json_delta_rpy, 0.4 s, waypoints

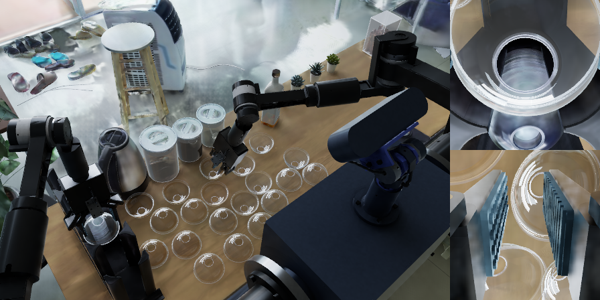R 537 -100 114, 36 1 -93, 93 3 36, 19. L 504 318 226, 2 2 -100, 6 100 3, 74. Camera -120 393 1114, 53 -42 -74, -62 -79 0

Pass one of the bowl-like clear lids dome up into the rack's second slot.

{"right": {"position": {"x": 5.9, "y": -22.2, "z": -44.7}, "rotation": {"roll": 0.1, "pitch": 0.0, "yaw": -0.1}, "grip": 0.24}, "left": {"position": {"x": 0.2, "y": 0.9, "z": -95.6}, "rotation": {"roll": 0.0, "pitch": 0.0, "yaw": 0.2}, "grip": 0.87}}
